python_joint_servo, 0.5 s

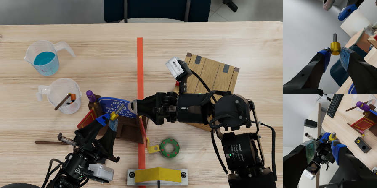R joints 7 18 -8 115 80 -6 -76, 243 16 290, 19 91 -36, 41 -41 -81, 22. L joints 21 -26 23 87 23 31 -53, 233 67 244, 73 -56 39, -13 -68 -72, 15. Camera 1 2 865, 43 0 -90, 0 -100 0
right.servo_j([0.114, 0.314, -0.137, 2.003, 1.397, -0.106, -1.323])
right.gripper.move(0.022)
left.servo_j([0.368, -0.448, 0.395, 1.512, 0.396, 0.542, -0.917])
left.gripper.move(0.015)

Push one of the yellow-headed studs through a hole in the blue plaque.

right.servo_j([0.114, 0.323, -0.139, 2.011, 1.396, -0.109, -1.330])
right.gripper.move(0.023)
left.servo_j([0.497, -0.280, 0.271, 1.522, 0.747, 0.587, -0.583])
left.gripper.move(0.000)
